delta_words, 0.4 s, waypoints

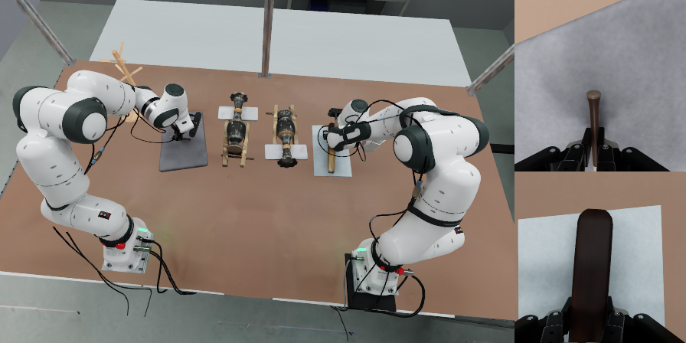R 406 1144 698, 0 99 15, 100 1 -7, 39. L -364 1127 699, -19 98 0, -17 -3 -99, 11. Camera 1175, 2 91 42, 100 -2 0

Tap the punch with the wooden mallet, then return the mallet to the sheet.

R right 4 down 4 away 2 tipaway 1 tipright 1 close 39 L right 6 down 8 away 12 tipaway 2 cw 1 tipleft 1 close 11
